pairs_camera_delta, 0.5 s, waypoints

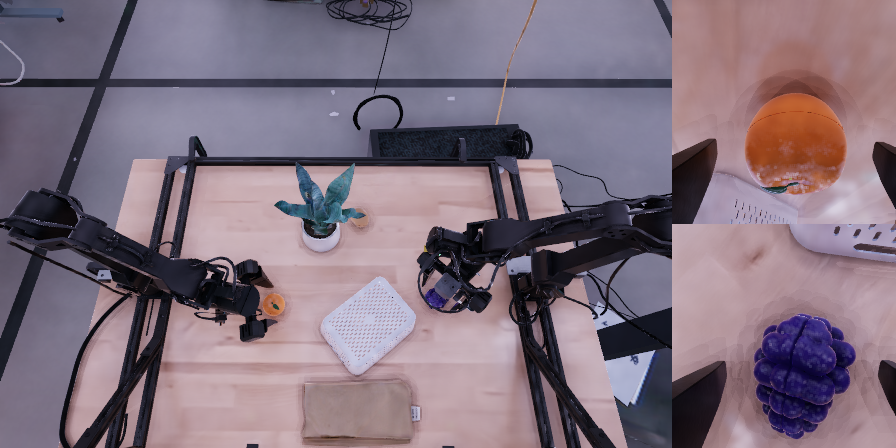R 245 167 910, -27 65 71, -72 -63 30, 79. L -152 186 902, 53 27 80, -18 -89 42, 79. Camera 932, -1 -42 -91

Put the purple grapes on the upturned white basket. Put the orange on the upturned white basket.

R: position x=-4 y=+10 z=+11 rotation rx=-0.1 ry=+0.3 rz=+0.3 grip=-18 | L: position x=+7 y=+4 z=+14 rotation rx=+0.3 ry=+0.1 rz=-0.1 grip=-19
